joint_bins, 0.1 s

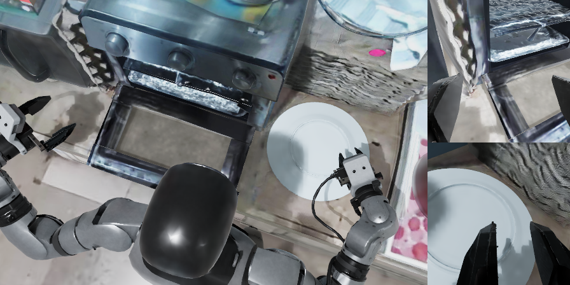R joints -2 -40 -28 -22 7 31 55, 301 -254 110, 80 38 -47, 56 -75 35, 28. L joints 29 54 85 -4 -40 42 -84, 158 358 215, 87 -44 -25, -44 -90 5, 80. Camera -3 -33 950, 27 9 -96, 32 -95 0

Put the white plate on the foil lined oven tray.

120 123 140 135 120 122 126 90 128 128 128 128 128 128 128 255
